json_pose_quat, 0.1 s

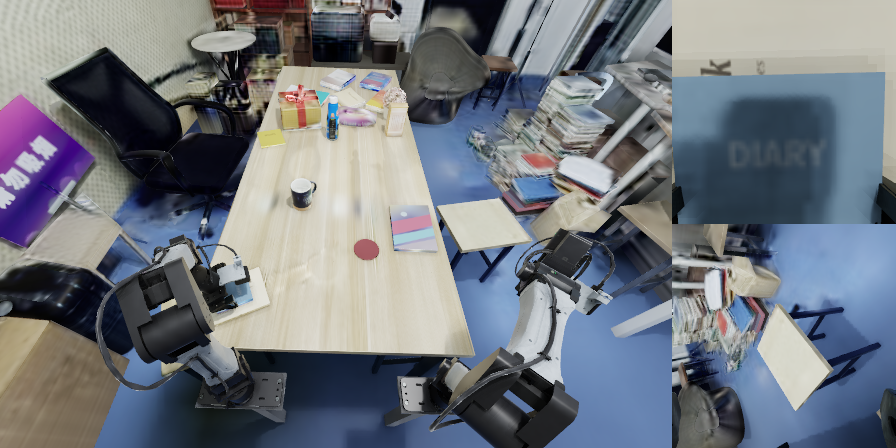R 234 -506 222, 41 -69 -59, -46 41 -79, 98. L 241 333 37, 15 -30 -94, -90 -43 -1, 81. Camera -113 34 802, 64 -1 -77, 2 -100 3
{"right": {"position": [0.234, -0.506, 0.222], "rotation": [0.076, -0.317, 0.835, -0.444], "gripper": 0.098}, "left": {"position": [0.241, 0.333, 0.037], "rotation": [0.090, 0.832, -0.528, 0.147], "gripper": 0.081}}

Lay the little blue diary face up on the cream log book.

{"left": {"position": [0.241, 0.332, 0.036], "rotation": [0.091, 0.832, -0.528, 0.147], "gripper": 0.046}}
